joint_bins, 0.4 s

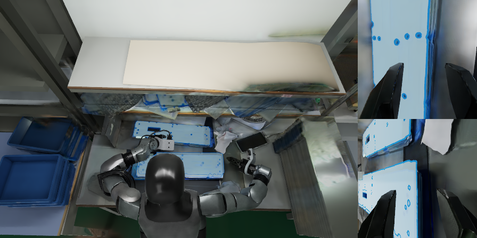R joints -24 -60 3 48 55 54 77, 241 -287 58, 54 70 -46, -2 -54 -84, 37. L joints -69 49 -63 -14 -5 46 -37, 334 39 69, 43 -40 -81, -86 8 -50, 39. Camera -101 -15 1084, 49 -2 -87, 0 -100 2

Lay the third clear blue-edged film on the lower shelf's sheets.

127 129 128 130 127 127 129 116 128 131 132 117 127 136 125 125
